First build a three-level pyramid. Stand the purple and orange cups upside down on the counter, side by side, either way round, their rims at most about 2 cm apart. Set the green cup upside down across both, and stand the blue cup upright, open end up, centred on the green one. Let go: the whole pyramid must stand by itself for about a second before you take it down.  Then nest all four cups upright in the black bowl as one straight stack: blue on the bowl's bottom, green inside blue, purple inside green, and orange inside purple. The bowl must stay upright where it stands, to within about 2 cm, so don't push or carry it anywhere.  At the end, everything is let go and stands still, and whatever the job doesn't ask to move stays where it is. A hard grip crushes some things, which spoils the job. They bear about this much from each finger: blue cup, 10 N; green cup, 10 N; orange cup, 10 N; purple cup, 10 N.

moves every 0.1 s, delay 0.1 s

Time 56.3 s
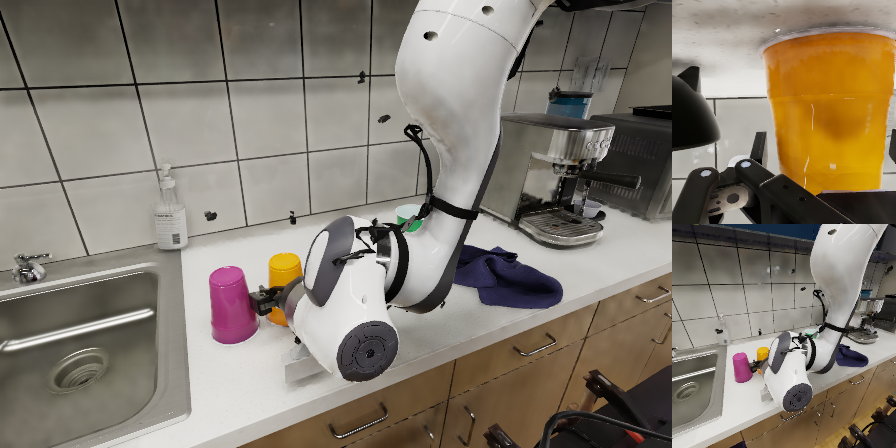C526 R469598388460535584410500457087e554471335

R520481470497505497500e513476483
R522480472495509494500
R522475478493512489500
R519470482492512485500
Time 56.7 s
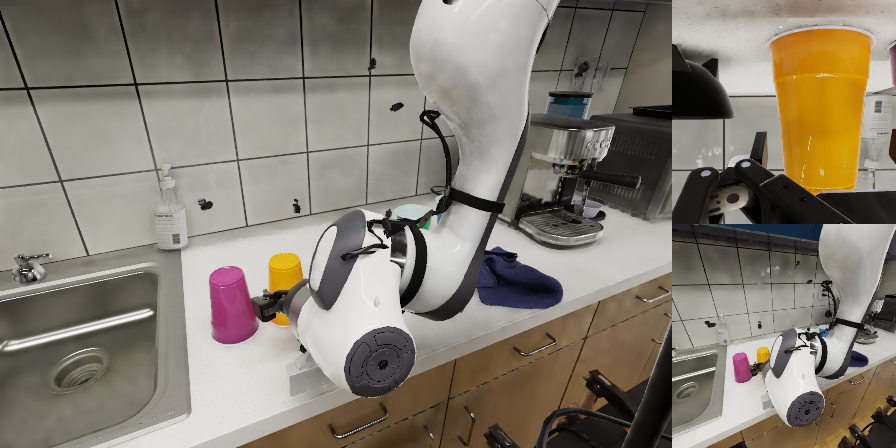C526 R474594380465539585408503461087e557465331

R512475488499498469500
R507482494506484454500
R504491497511473442500
R503499497514468436500
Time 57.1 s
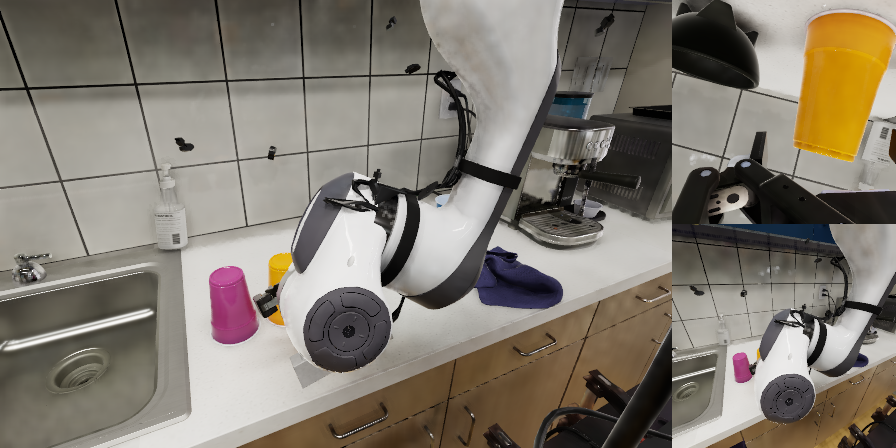C526 R478587377476545586416534458087e558458323

R500501497514465434500
R498501496515464433500
R498499497515464432500
R497498497515464432500
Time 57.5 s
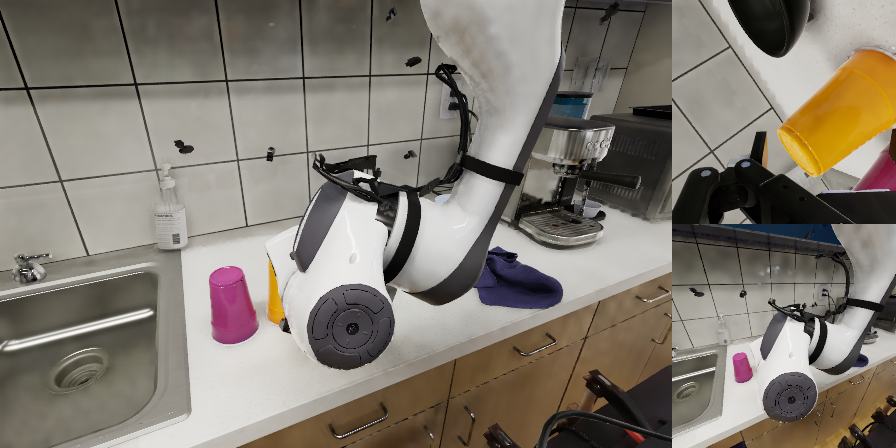C526 R479587377477546586474582449087e557456320

R501488499505477447500
R506478502497492461500
R509469509491503472500
R510463513488509479500
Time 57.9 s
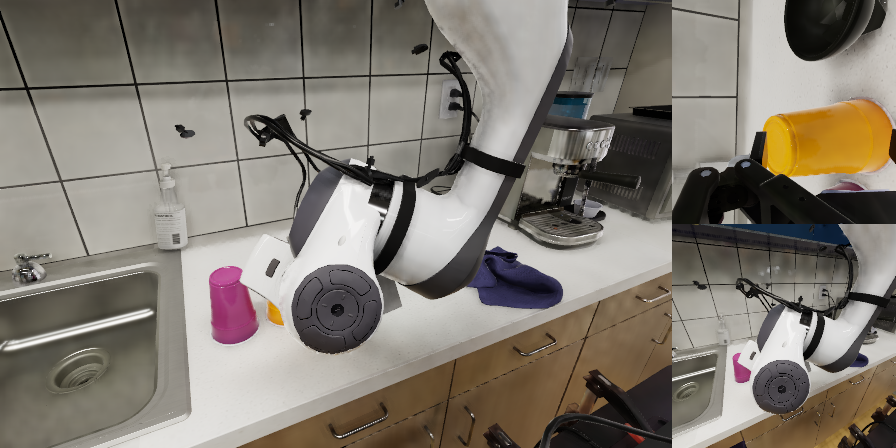C526 R482586377486551585532584455087e557454316

R512467520487511482500
R515472525486512484500
R518482532485512484500
R519491537484512485500
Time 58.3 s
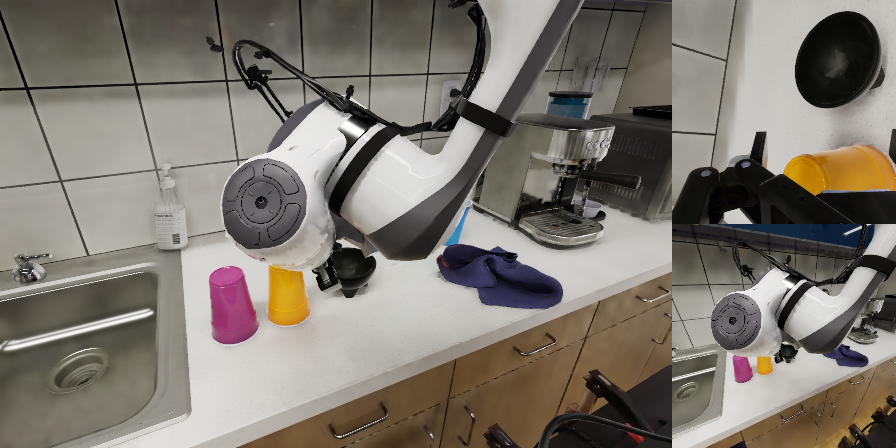C526 R488575383508559580543570444087e560450310

R511497529488509490500
R512503531489509490500
R513509532489510489500
R510512528490510490500
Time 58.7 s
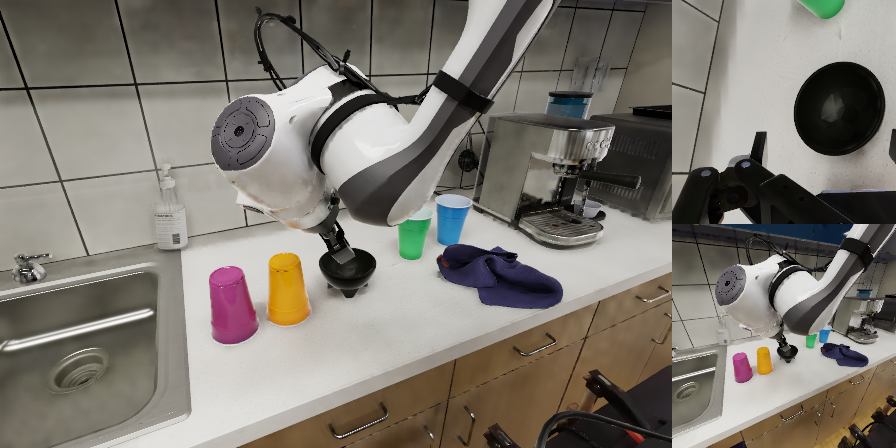C526 R496571393524564573547558433087e562450312

R510516533489511489500
R511519536489512488500
R509520533489511490500e482528534
R510524535489511489500e479533536
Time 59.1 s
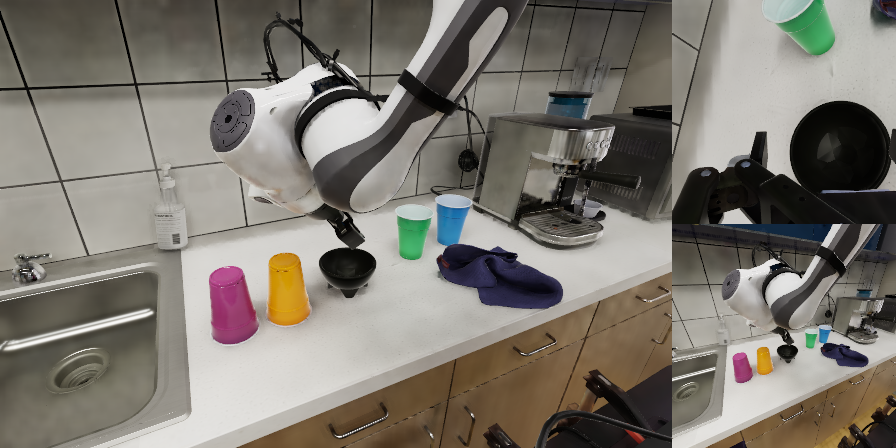C526 R502572402539565566547547425087e560454318

R512525536490511488500
R509524531491511489500
R509527532491511488500
R510529533490512487500
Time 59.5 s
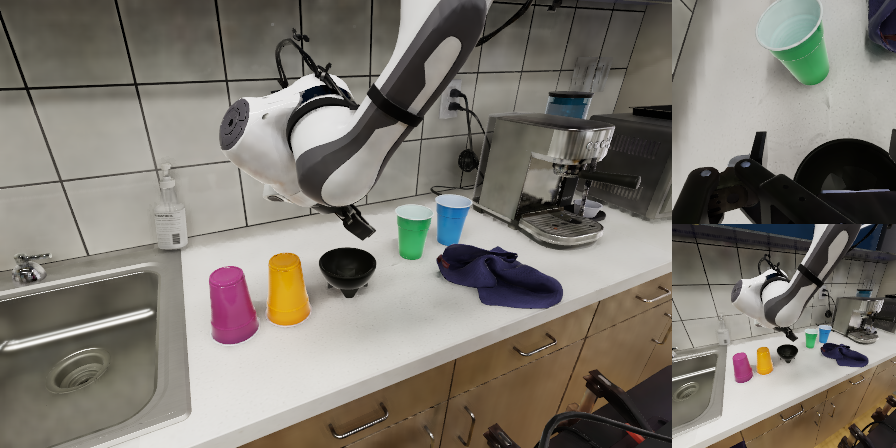C526 R509575412552563557545536418087e557461326

R508527530491511488500
R510530531491512487500
R512532531491512486500
R509530527492511488500
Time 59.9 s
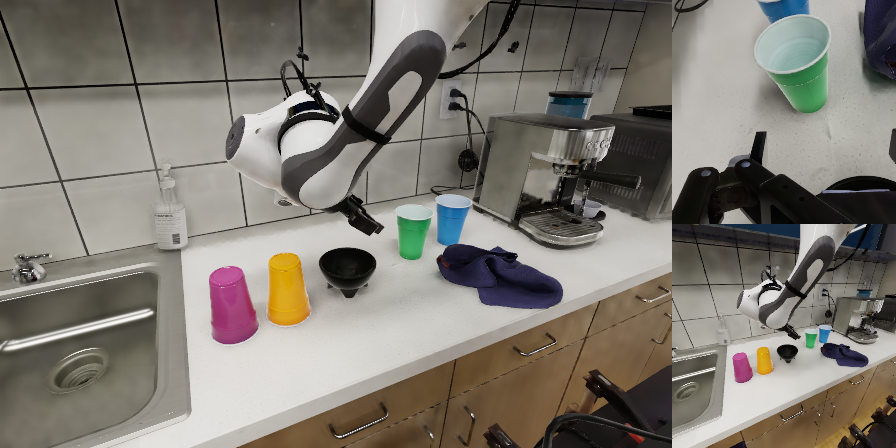C526 R515579422566558548542524413087e552471334

R511533528491512487500
R512533526491512487500
R512532525492512488500
R511531520493510490500
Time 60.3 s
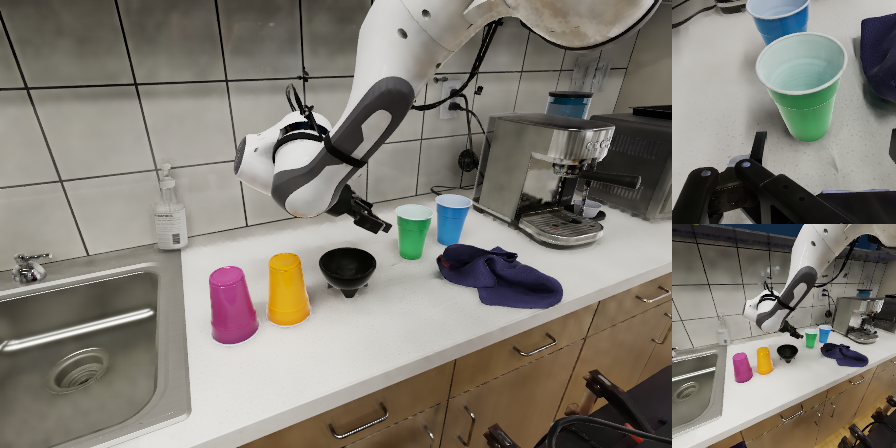C526 R522584431577551538536513408087e547484341

R509528515494509492500
R507525510495508493500
R504521507496507494500
R502519504496506495500
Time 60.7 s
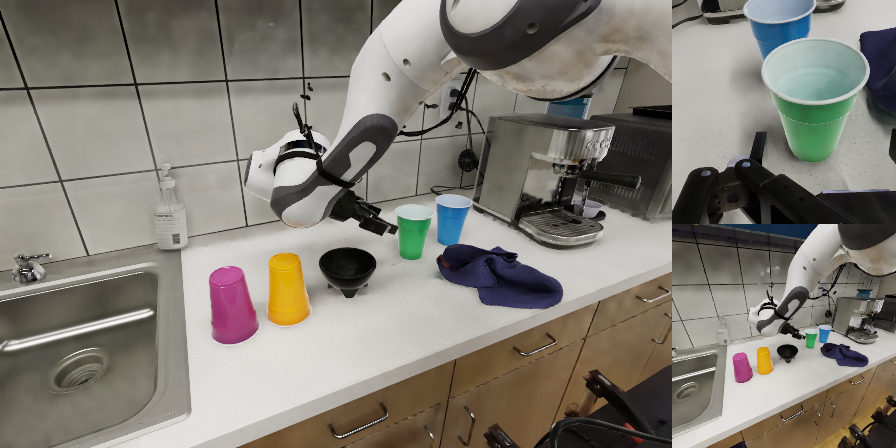C526 R527588436584545531531506405087e544495344

R501518502497506496500
R501517501497505497500
R502517501497505497500
R503517501497505497500
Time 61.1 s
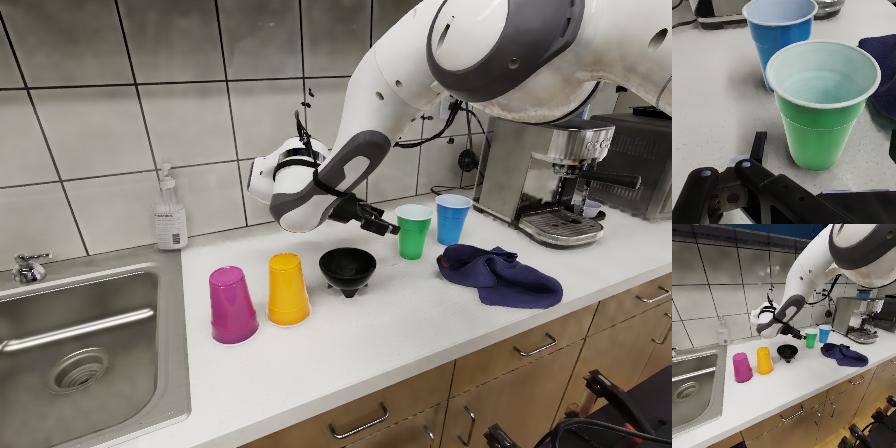C526 R529590438586542527529503404087e542502345

R501516499497504497500
R499515497498504498500
R497514496499503499500
R496513495
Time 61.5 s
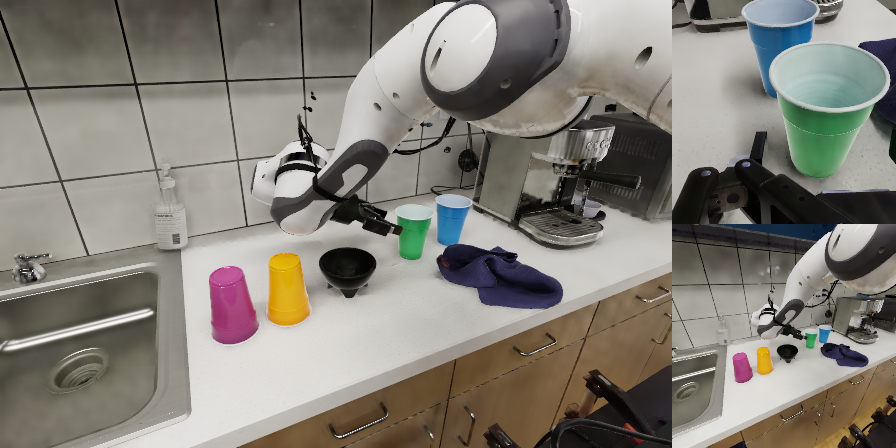C526 R531591440588541525527501404087e542505346

R496512495
R496512494
R497510496
R497507498
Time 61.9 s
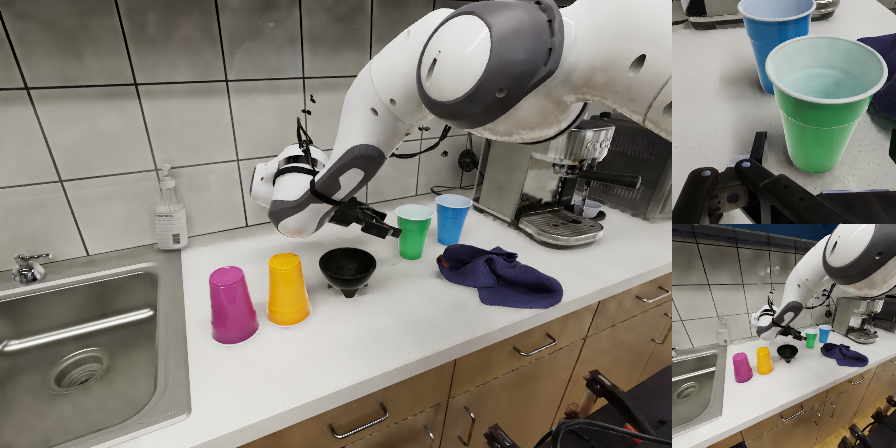C526 R530593439588541524526500403087e541507346

R499503500
hold
hold
hold
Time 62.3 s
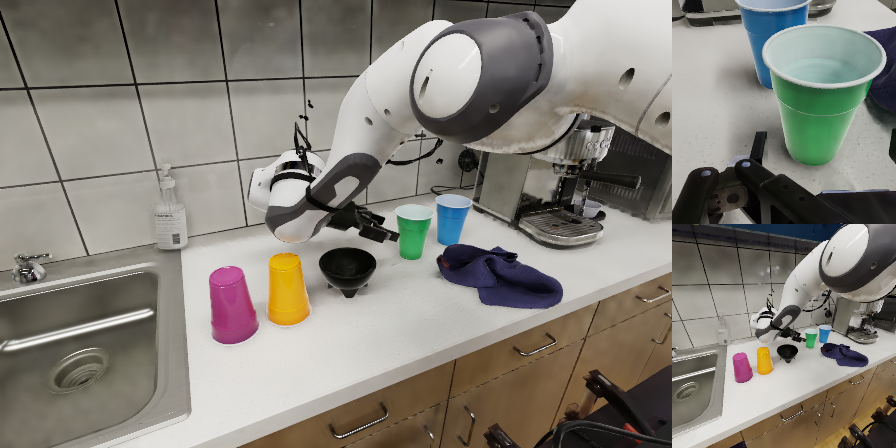C526 R530594438589540523525500403087e539510345

hold
hold
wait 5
R513509501
R522517503
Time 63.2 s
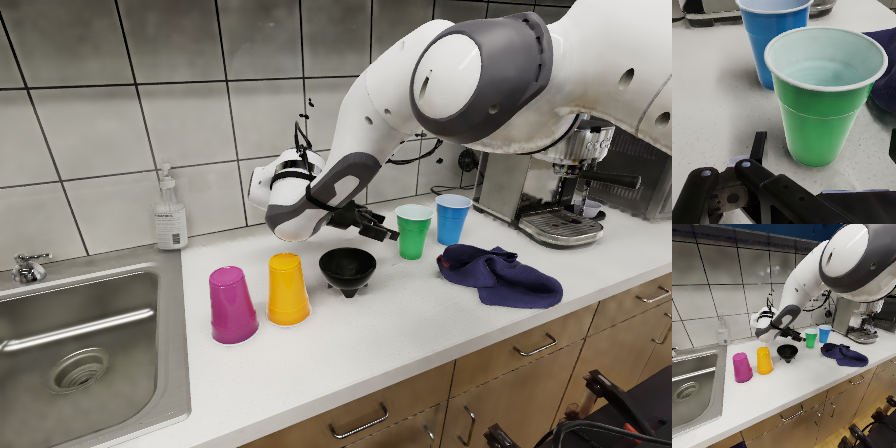C526 R530594439589540523525500403087e540510346

R522518504
R523519508
R520517510502498502500
R517516510503498502500
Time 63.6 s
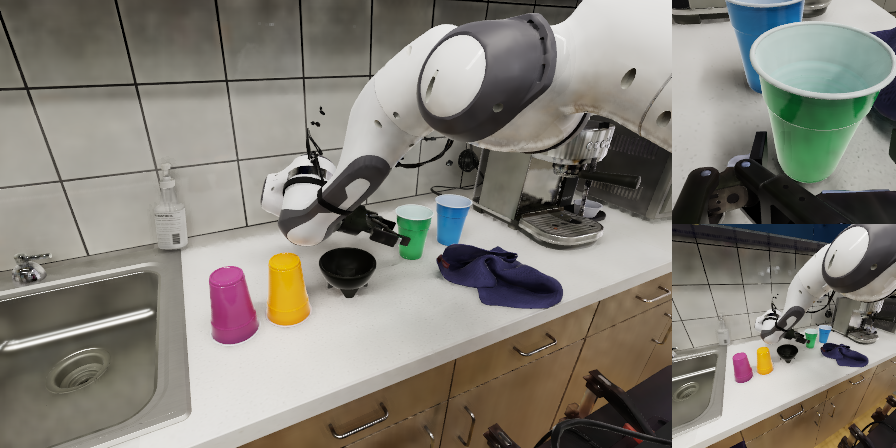C526 R537598439590540520523497403087e542510347

R514513509503498502500
R511510509504497502500
R508507509504497501500
R507505509504497501500
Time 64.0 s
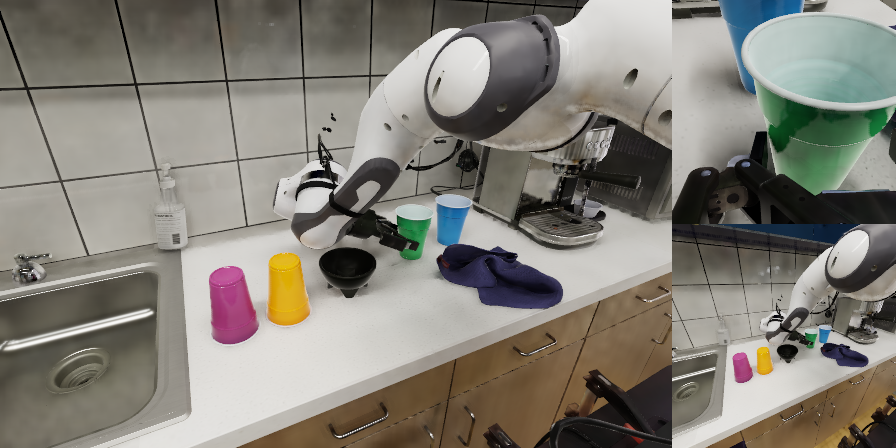C526 R542602439590540518522496402087e544510349

R507503509505496501500
R507503510505496501500
R507501510505496502500
R506500509504497502500
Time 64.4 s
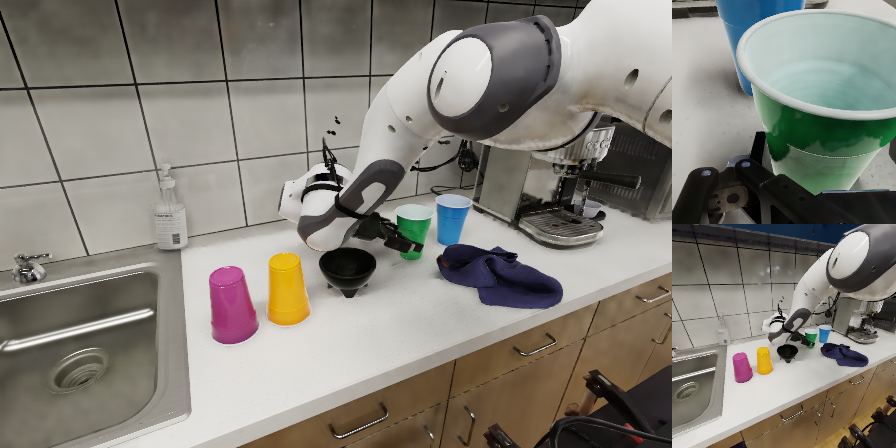C526 R545603440590540518522496402087e545510349

R503498508504497502500
R500498508504497501500
R498498507504496501500
R497499506504496501500
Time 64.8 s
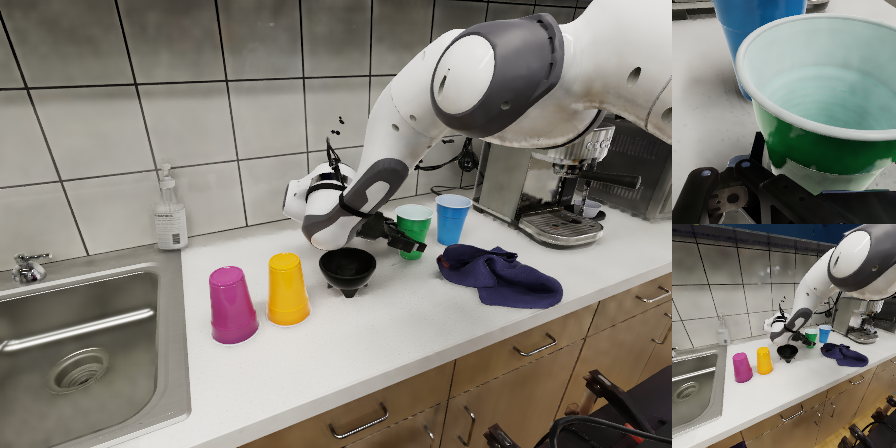C526 R547603441590540518521496402087e546509350

R497499506504496501500
R498498505503497501500
R500498503502498501500
R501499502
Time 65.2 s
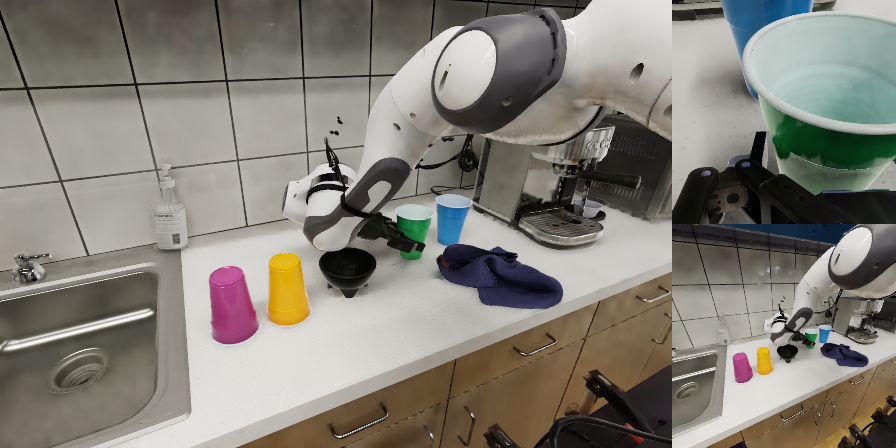C526 R546603442589541521524499403087e547508350

R501499501501500500486
R501500501501500500486
R500501501500500500489
hold
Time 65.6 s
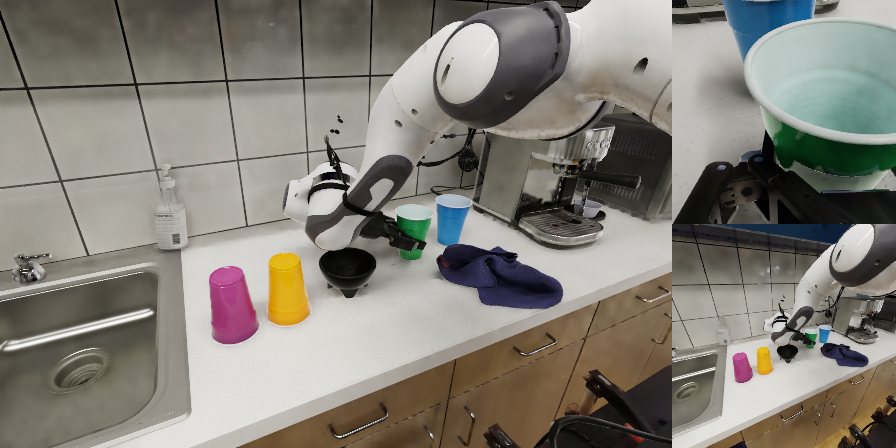C526 R546603442589541523525500403074e547507350

hold
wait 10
R497479499501499501500
R496457498502498501500
R485451491506493504500
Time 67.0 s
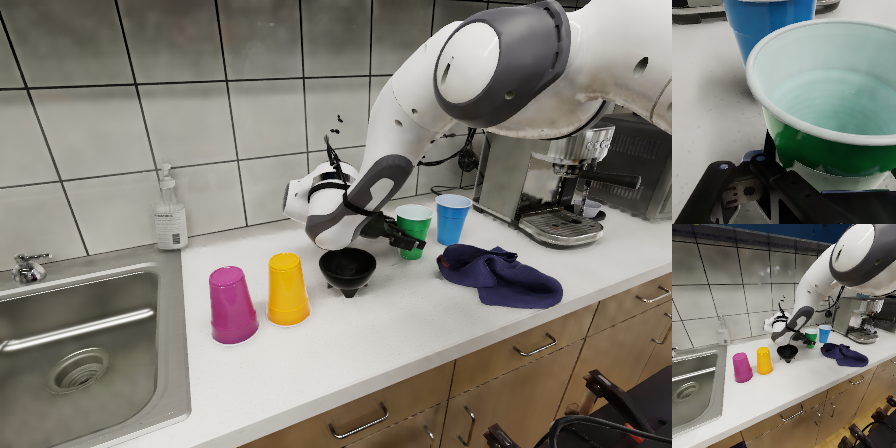C526 R546601443588541523525501403073e547505349

R475453481509488506500
R476465476509488506500
R475472469511486507500
R476475467513485507500
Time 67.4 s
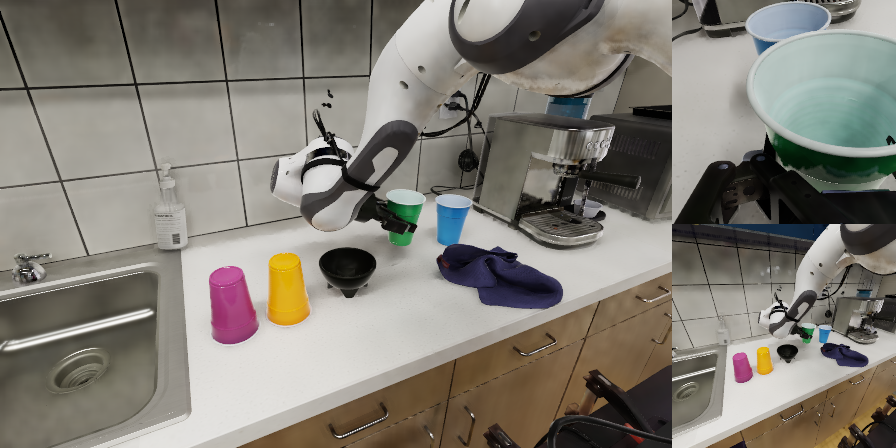C526 R538590442583544534533509406073e548493346

R483480471512487506500
R481477470513486506500
R478475469515485508500
R483478475512488506500
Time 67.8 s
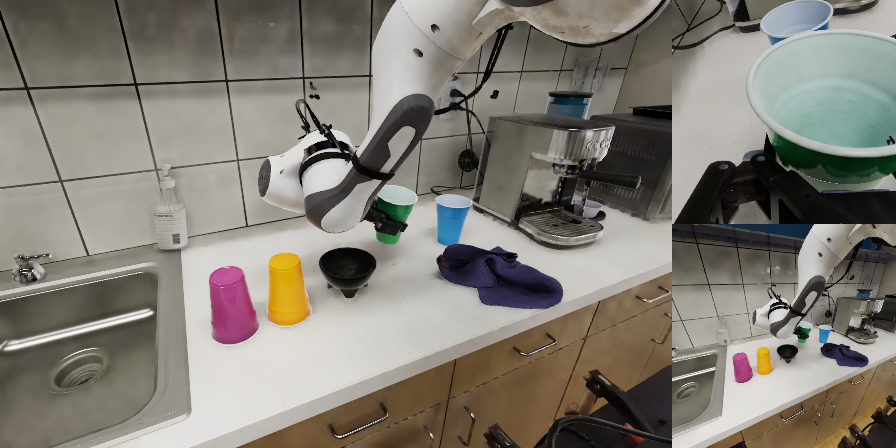C526 R530586436575544550545522413073e550481340

R480475472513486507500
R477473472515484508500
R472471470518482510500
R470469467519481510500
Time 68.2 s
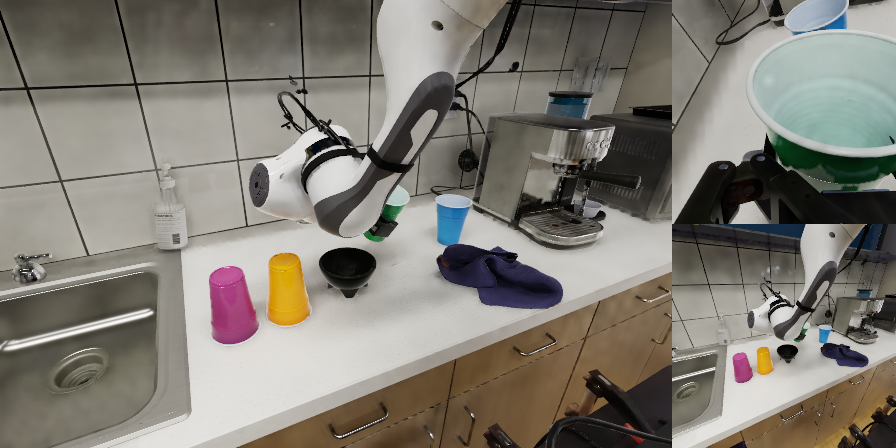C526 R522581430563542565554536424073e551472334

R469468466519480510500
R469468467519480511500
R470468468519480511500
R470469469519480511500e501473465
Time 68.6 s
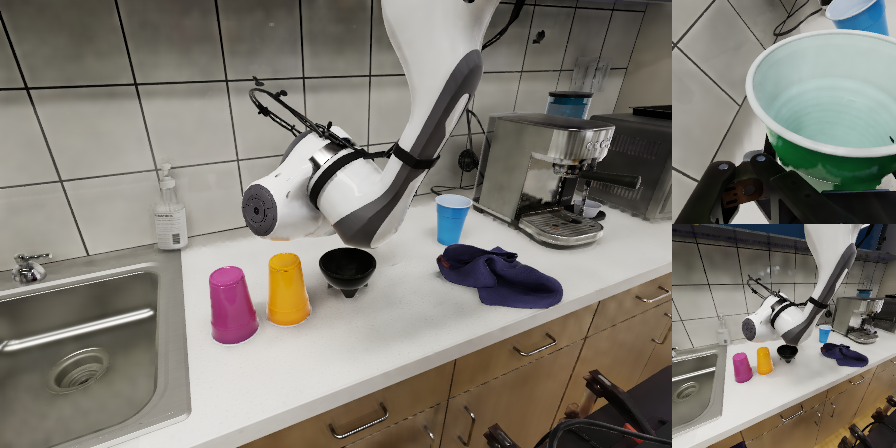C526 R511574423545533583563554444073e551464326

R469469469519480511500e500477467
R468469470519481511500
R467468470519481511500
R467466471521482511500
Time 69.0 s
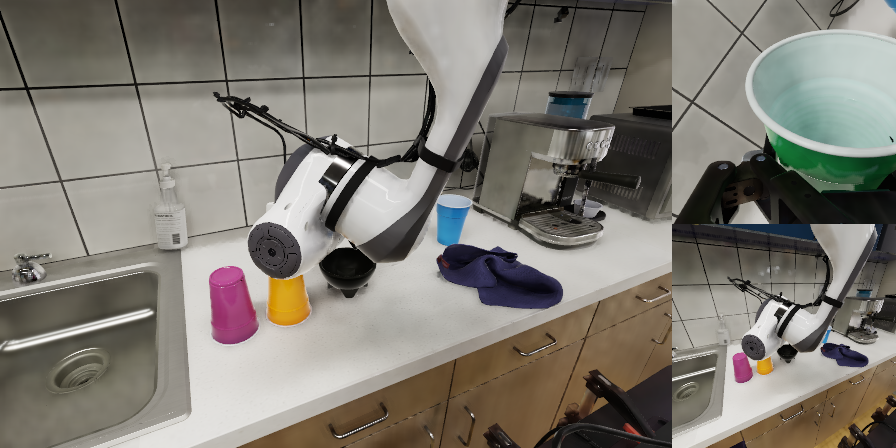C526 R500569415523522595566568468073e550460320

R478471479516487509500
R476472478516487509500
R473471478517487509500
R476473481515489508500
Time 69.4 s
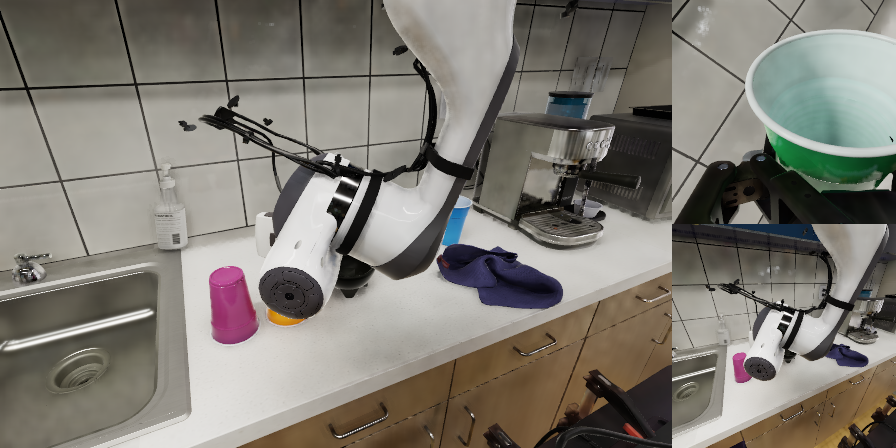C526 R491564408507510599564576488073e549458316

R485479485512493529500
R493484491508497551500
R498487496505499568500
R499489498504499573500
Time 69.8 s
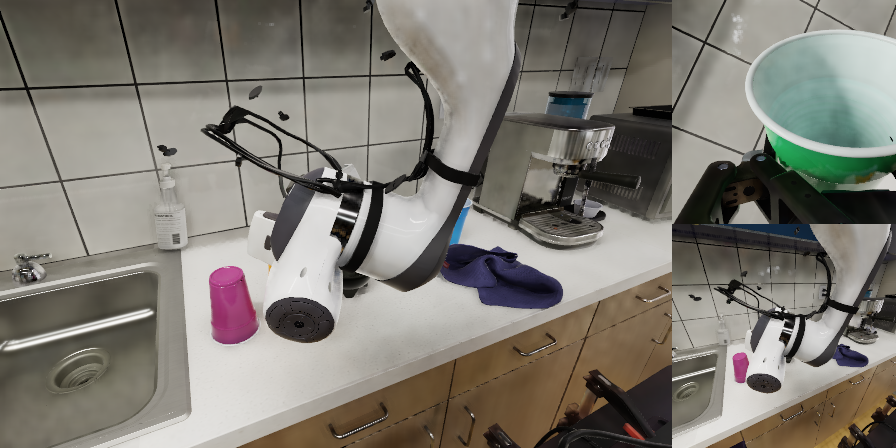C526 R487561405500502600539592498073e548458315

R499489499504499557500
R500490499503500559500
R500491499503500565500
R500492499503500573500
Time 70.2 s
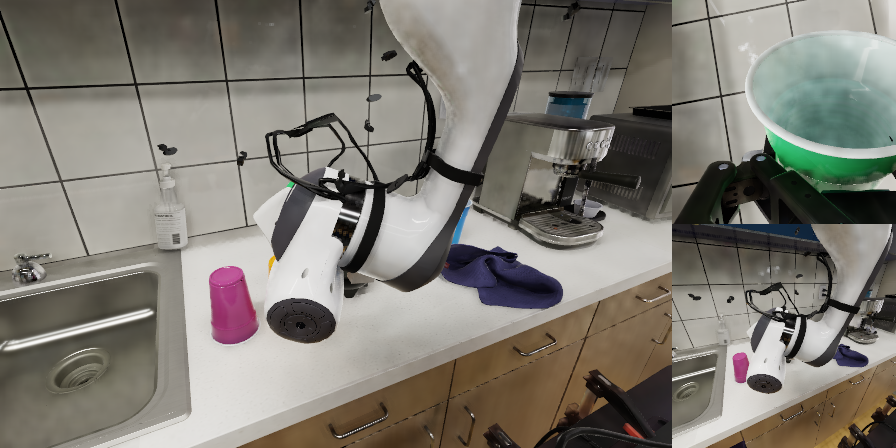C526 R486560404499502600476597498073e549458316

R500493499503499575500
R500494499503499556500
R500495499503500558500
R499494499503500564500
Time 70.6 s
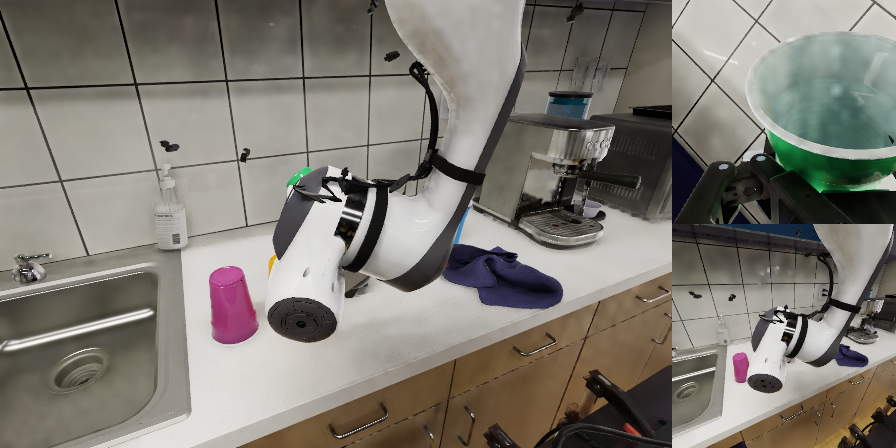C526 R487559404499501600421561498073e550458317

R486490491506495552500
R473487483511490535500
R469487480513489520500
R464490476514489513500
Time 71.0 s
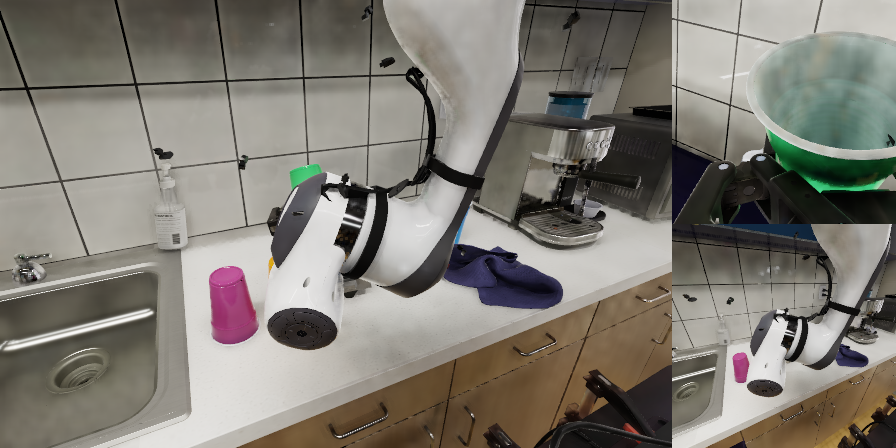C526 R483558402494496600402519495073e549459319

R460492474514489511500
R458493474514489509500
R465494480511492508500
R469499485510494508500
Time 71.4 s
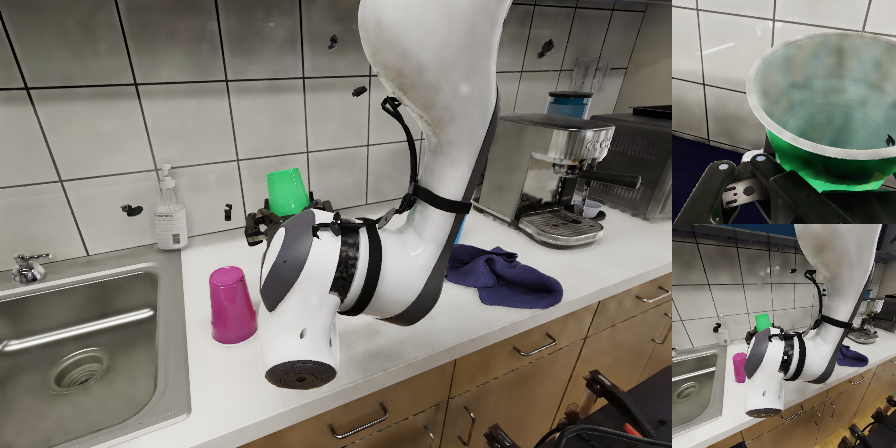C526 R473556395483484597402511485073e544464320

R474502490509495508500
R476503492508495508500
R479504494507496507500e485526514
R482503495506497506500e489524515
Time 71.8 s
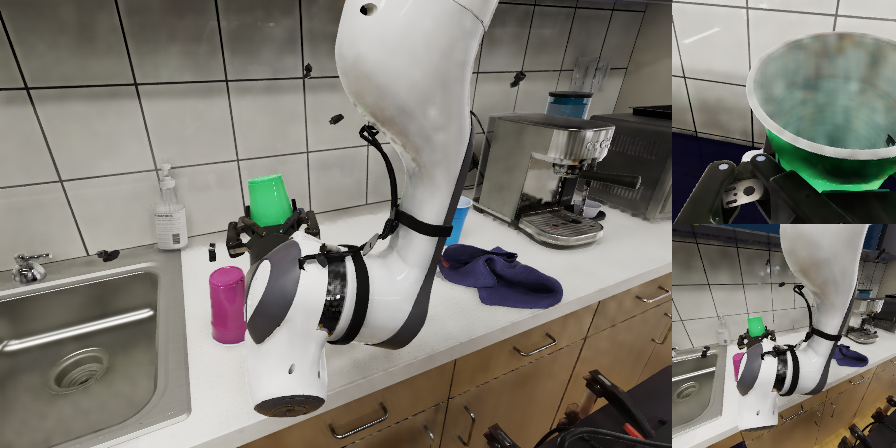C526 R466558391479478595402506479073e540469322

R485502496506498506500
R488501496505499506500
R489500497504499506500
R489500497504499506500e496518513
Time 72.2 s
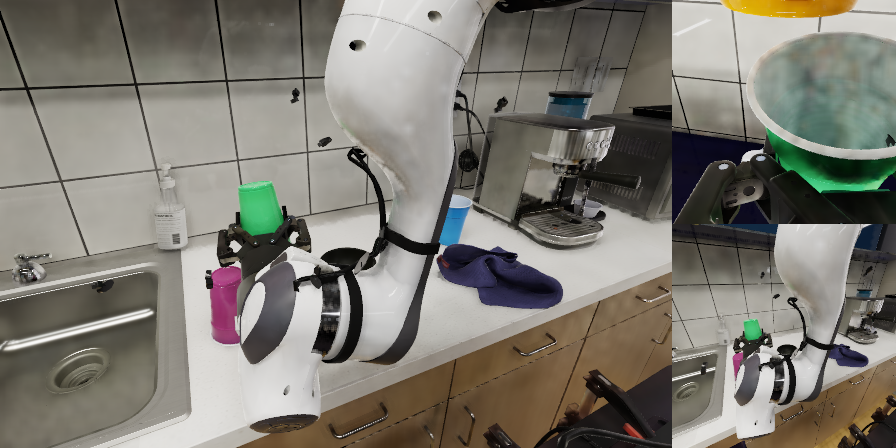C526 R462560389476474594403504476073e537474325

R489499496504499505500e497518513
R492498497504499505500
R496498500503500503500
R498496501503501503500
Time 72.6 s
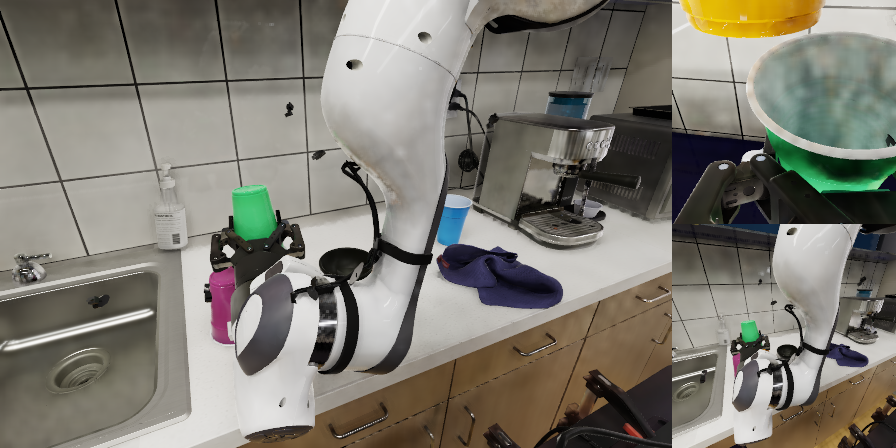C526 R459561388475472593403501474073e536477327

R498494501503501502500
R498493500503501502500
R498494500503501502500
R499496500
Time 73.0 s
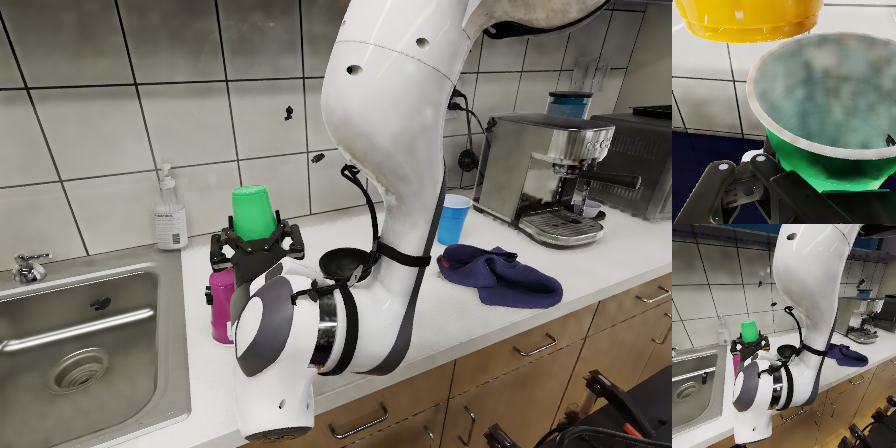C526 R459561388475471592403501474073e536478327

hold
hold
hold
hold
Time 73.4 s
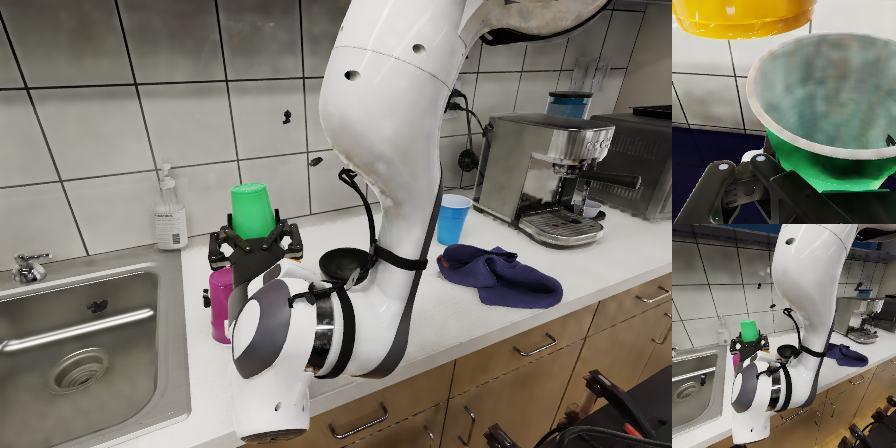C526 R459560388476469592403500475073e536479328

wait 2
R498506498
R497513497
R497515497
R497515498
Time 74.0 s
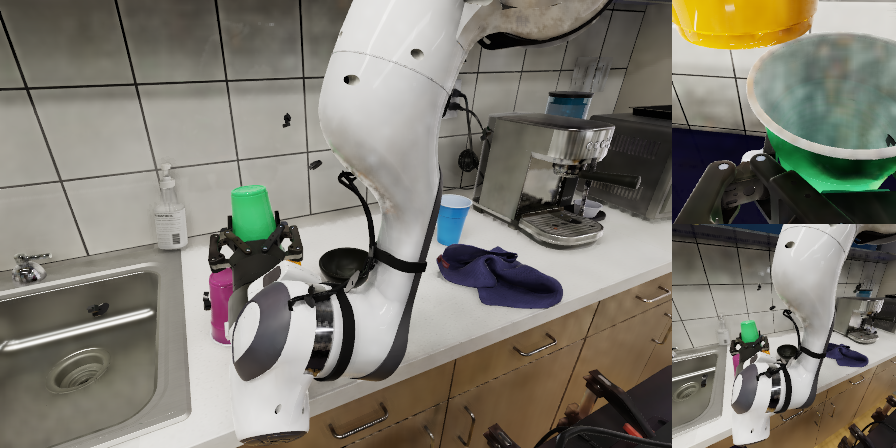C526 R459562388476469592403500475073e536480329

R497512498
R497510499e497512505
R497506499e498508504
R498504499
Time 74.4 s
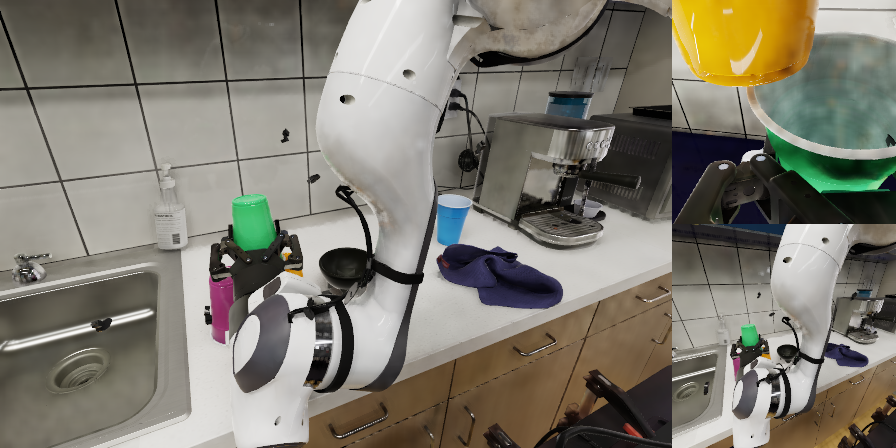C526 R459565387476469592403500475073e535483330

R499502500
hold
hold
hold
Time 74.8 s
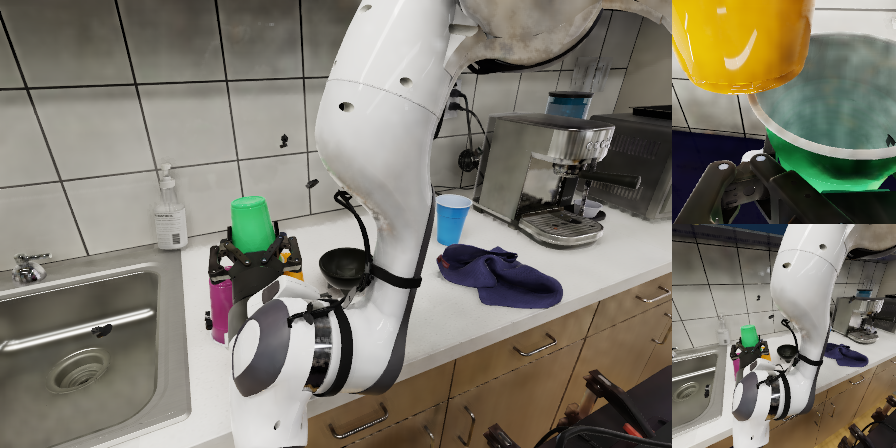C526 R458566387476469592403500475073e534484331

R500501500499500500514
R500501500499500500514
R500501500499500500511
hold
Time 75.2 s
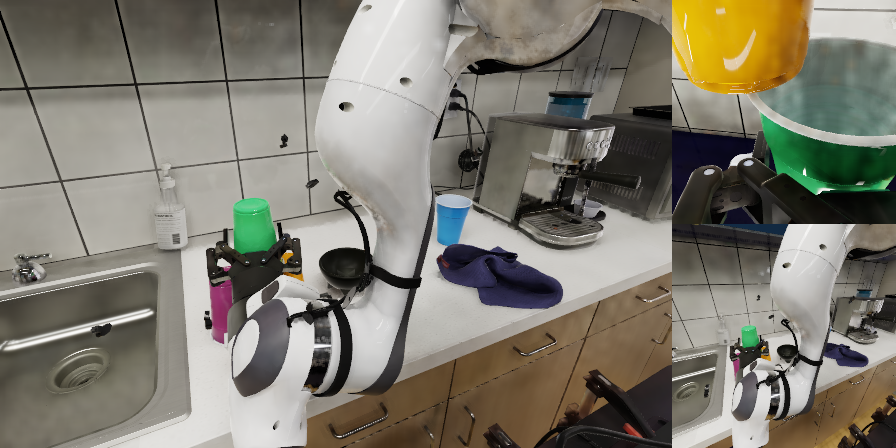C526 R458566387476469592403500475086e534484331

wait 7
R502495493
R504489486
R507484473
R512478463
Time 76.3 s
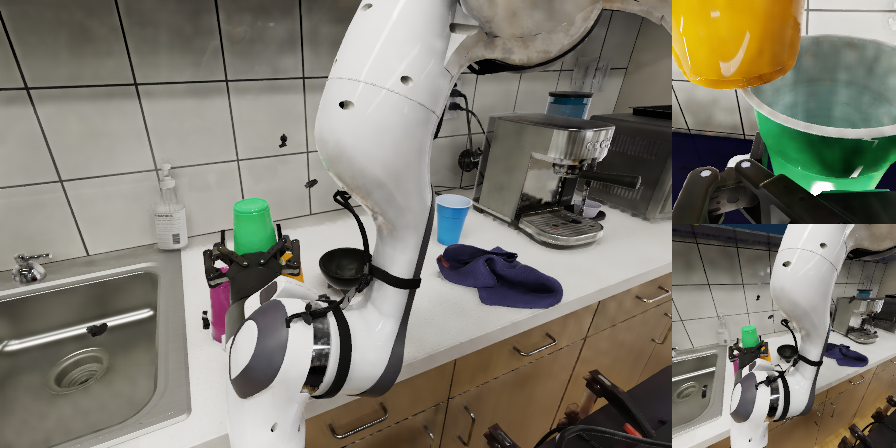C526 R458566386476470592403499475087e534484331

R519474455501501497500
R523472452502502494500e509473487
R523475461502502494500e510476490
R534481473501504491500
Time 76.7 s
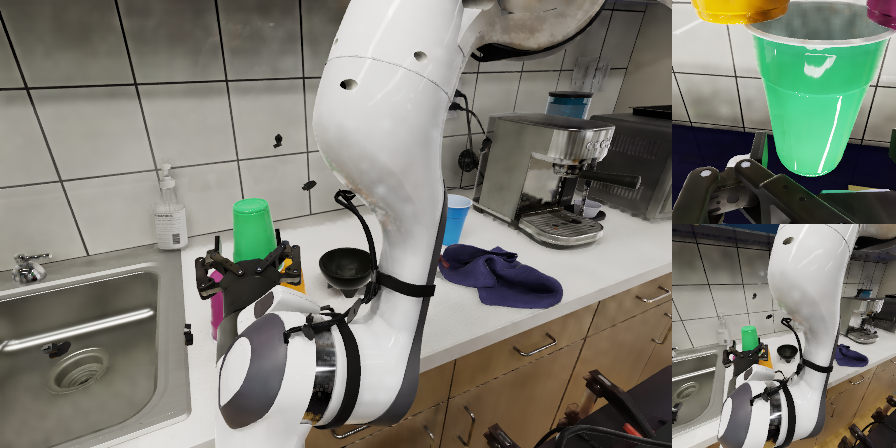C526 R460562374476472593403502476087e535480329

R545487486500505488500
R546489492500505487500
R549490502500506487500
R549491509499506486500
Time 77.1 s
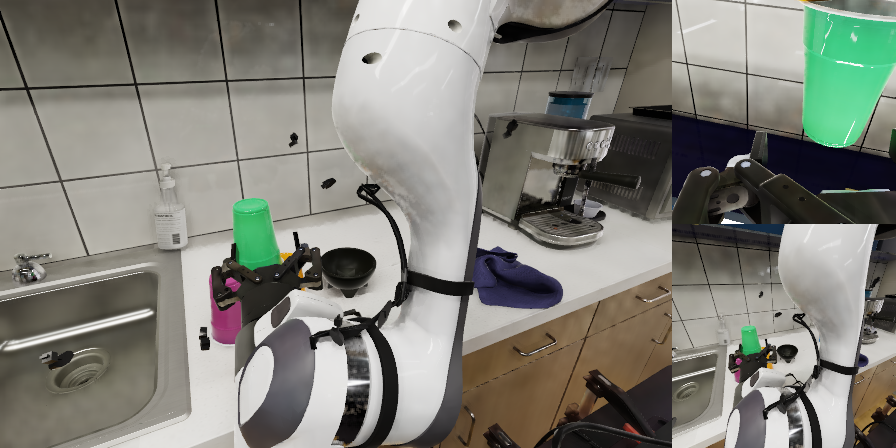C526 R469562369478477595403512480087e539476328

R545493512499506487500
R531492509503508468500
R518491505508511449500
R508489501512512435500
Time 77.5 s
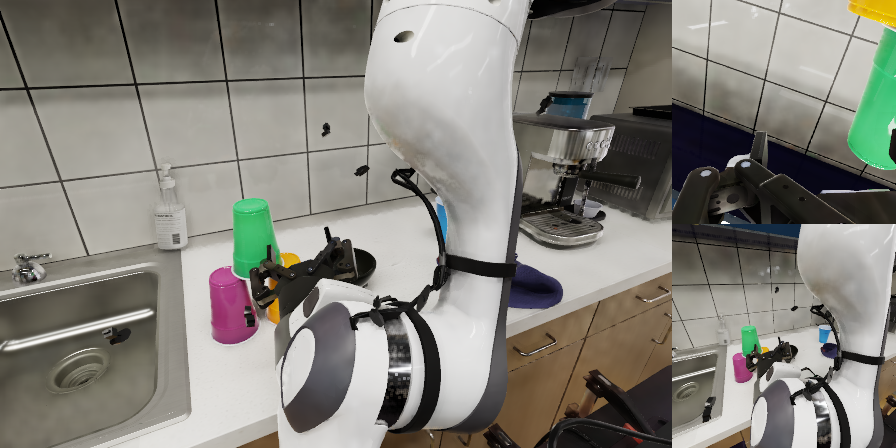C526 R481563372482481597406533489087e543471328

R503487499514513428500
R501487498516513426500
R500487498516513424500
R500487499516514424500
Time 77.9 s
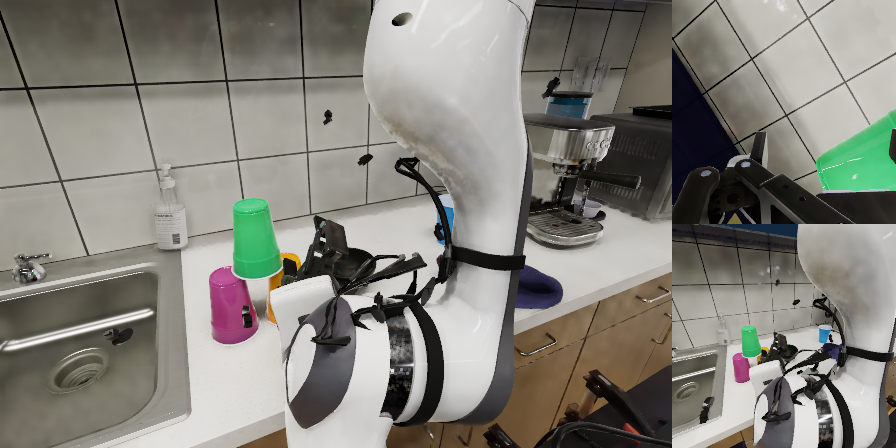C526 R482564372482482597452587507087e542468323

R500488500516514424500
R500487500516515424500e493483465
R500488501516515424500e494484466
R512490509509512443500
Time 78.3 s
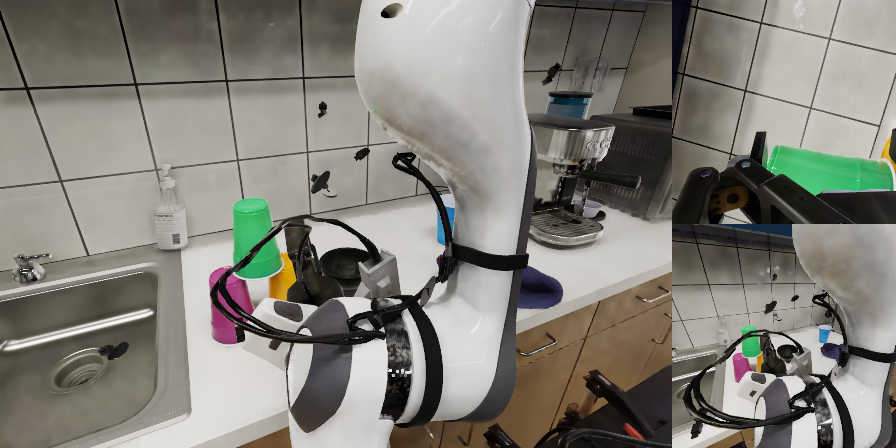C526 R482564372481482596530593523087e540465317

R523492518502511462500
R535494526498510476500
R532493522497507486500
R534493523496507490500
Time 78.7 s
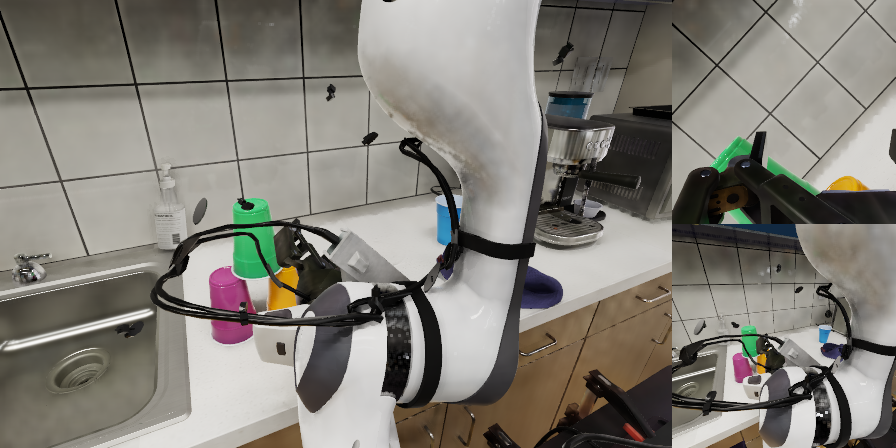C526 R487565376484486598568570521087e540463314

R536494525494508491500
R539495529493509490500
R532493523494508493500
R532493525494508493500
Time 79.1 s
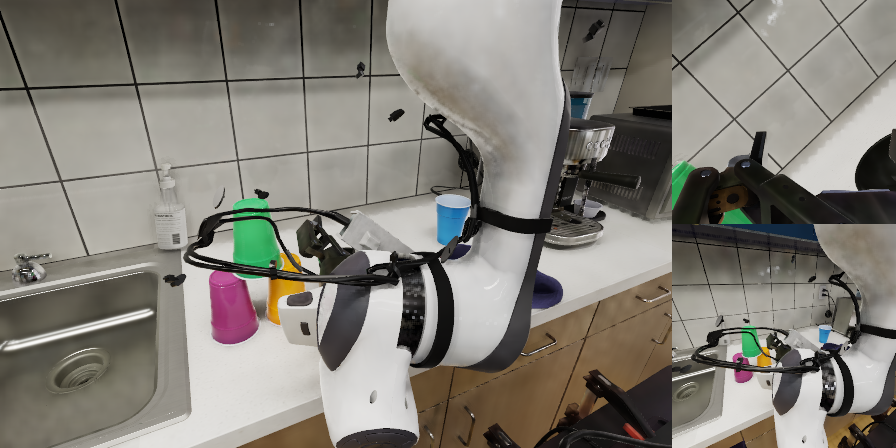C526 R496567384491493599577563512087e545459314

R533494526493509493500
R537496530492510492500
R531494524494508495500
R531494526493509495500
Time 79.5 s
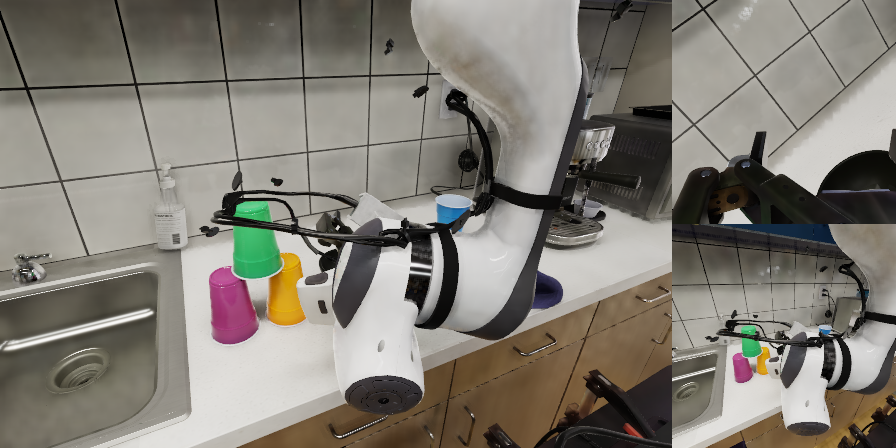C526 R505568392498501600583556501087e550456314

R531496528492510495500
R533497532490512494500
R526495527493510496500
R526496529493510496500
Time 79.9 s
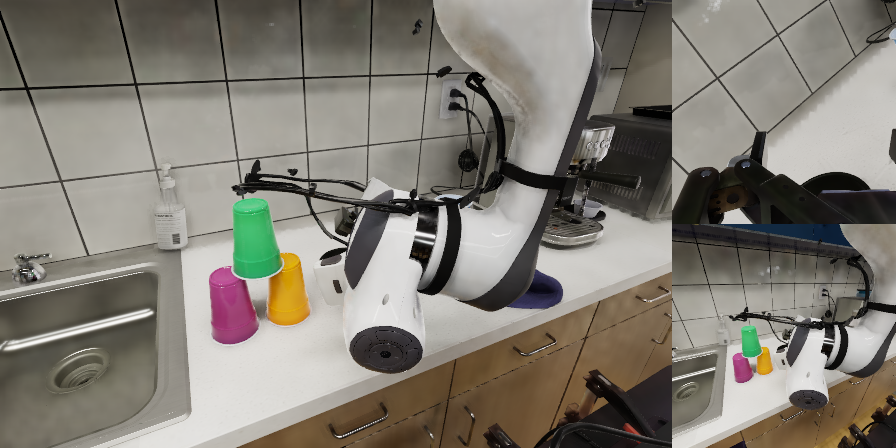C526 R514570400508509599586549489087e554455315

R528498530492510496500
R532501534490512495500
R526498528492510497500
R526499529492510497500
